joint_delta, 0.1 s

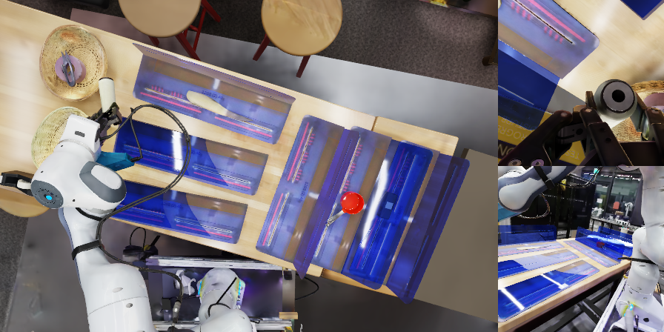R joints 29 14 -3 -111 -27 149 25, 657 282 158, 51 -3 -86, -29 94 -20, 37. Camera 650 -110 1101, -16 0 -99, 0 -100 0

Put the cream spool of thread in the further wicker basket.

R516575495582482507543464
